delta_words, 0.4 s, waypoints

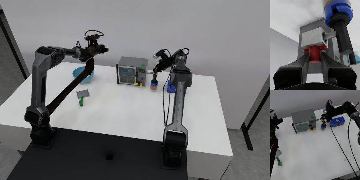R 135 739 1073, -55 71 45, -64 0 -77, 20. L -222 619 1153, 20 30 93, -98 5 20, 33. Camera 888, 0 65 76, 100 0 0

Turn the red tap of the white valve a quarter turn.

R right 3 away 1 tipaway 0 open 14 L right 0 open 1
